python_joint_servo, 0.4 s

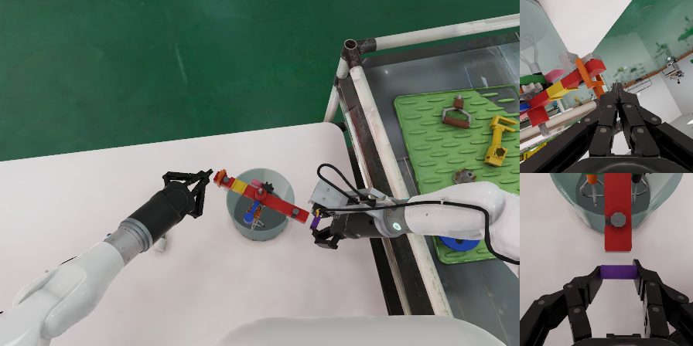R joints 104 -61 -123 49 -35 -40 17, 507 -126 135, 21 45 -87, 90 -43 0, 32. L joints -58 51 59 -73 -57 -10 -54, 605 119 176, 74 -44 -51, 66 61 44, 0. Camera 235 -3 1037, 40 1 -92, 2 -100 0
right.servo_j([1.807, -1.057, -2.144, 0.859, -0.613, -0.691, 0.304])
right.gripper.move(0.032)
left.servo_j([-1.004, 0.897, 1.038, -1.282, -1.003, -0.170, -0.935])
left.gripper.move(0.000)

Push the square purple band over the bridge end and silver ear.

right.servo_j([1.811, -1.071, -2.147, 0.865, -0.617, -0.678, 0.311])
right.gripper.move(0.000)
